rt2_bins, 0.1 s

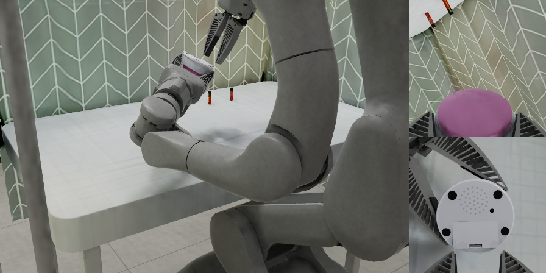R 474 -10 207, 20 32 -93, 97 5 22, 43. L 468 51 183, 68 -72 13, 61 65 46, 80. Camera -476 648 427, 78 -52 -36, -55 -83 1

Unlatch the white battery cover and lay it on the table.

0 128 129 128 134 129 129 126 128 128 128 128 128 128 170
